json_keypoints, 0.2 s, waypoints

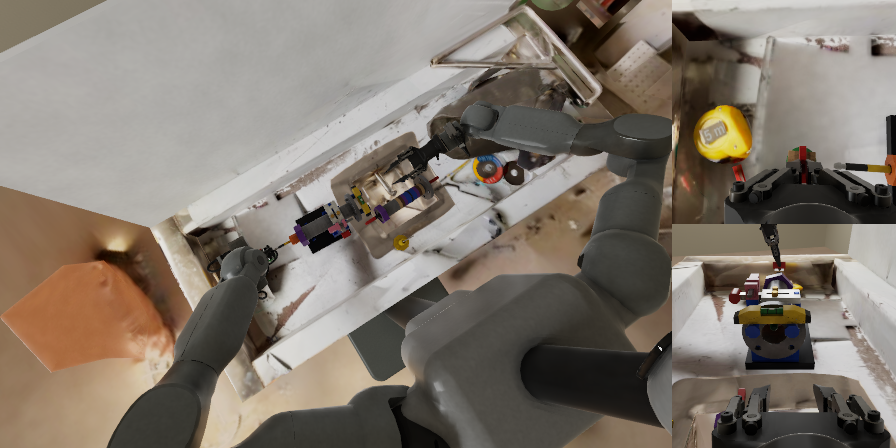R 452 -147 140, 3 88 -47, 100 -3 0, 46. L 451 343 136, 25 0 -97, 0 -100 0, 7. Camera 264 182 1069, 16 -9 -98, -52 -85 0
{"right": {"points": [448.5, -253.0, 196.6, 419.2, -146.1, 139.9, 485.4, -148.4, 140.1]}, "left": {"points": [420.4, 342.5, 252.2, 450.7, 329.3, 136.1, 450.7, 356.1, 136.1]}}

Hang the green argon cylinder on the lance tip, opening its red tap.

{"right": {"points": [448.6, -253.3, 196.8, 419.6, -146.5, 139.8, 485.5, -148.9, 139.9]}, "left": {"points": [416.2, 333.3, 254.1, 447.1, 323.1, 138.1, 447.3, 343.1, 138.1]}}
